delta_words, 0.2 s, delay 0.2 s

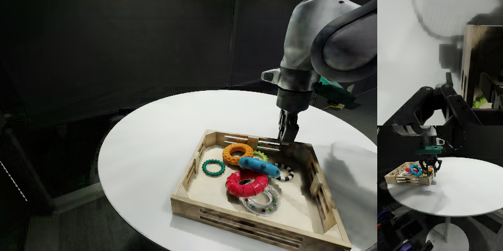R 261 314 434, 2 100 1, -33 1 -94, 41. Camera 357, -2 49 87, 100 4 0

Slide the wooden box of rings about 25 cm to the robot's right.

R left 2 down 1 near 3 tipnear 1 cw 1 tipleft 2
